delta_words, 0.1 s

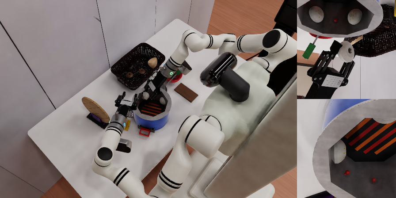R -7 993 636, -53 80 -28, 47 0 -88, 39. L -80 885 561, 21 31 93, -97 0 22, 45. Camera 1202, 0 85 53, 100 0 0

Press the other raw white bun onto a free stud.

R down 29 near 2 tipaway 0 close 39 L right 0 tipaway 0 close 1
